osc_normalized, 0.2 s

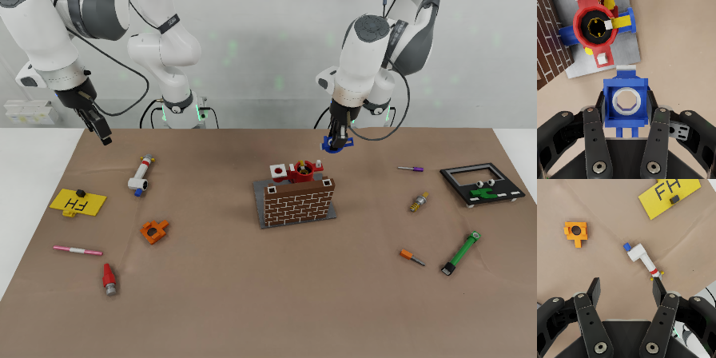R 481 -463 296, 0 -1 -100, -70 -72 1, 66. L 424 150 218, -6 -4 -100, -100 6 6, 46. Camera 1058 -40 876, -60 1 -80, 0 100 1

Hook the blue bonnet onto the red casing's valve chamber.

[0.000, 0.000, 0.000, 0.000, 0.000, 0.000, -0.50, 0.057, -0.259, 0.009, 0.067, -0.036, 0.125, 0.86]
